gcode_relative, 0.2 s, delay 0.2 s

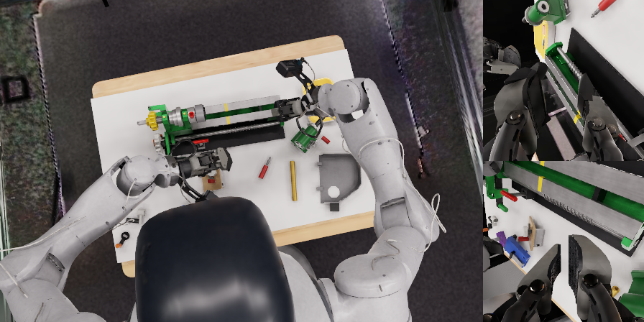R 444 -203 146, 17 67 -73, 19 -74 -64, 6. L 339 -44 141, 4 -87 -49, -15 48 -86, 25. Camera 155 -49 1361, 14 -3 -99, -20 -98 0

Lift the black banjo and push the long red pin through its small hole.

T1 G91 G1 X1.8 Y-13.3 Z-6.3 A-0.8 B0.9 C0.0 S5.2
T2 G91 G1 X-6.4 Y-11.5 Z-5.6 A5.7 B-3.3 C-5.0 S24.6
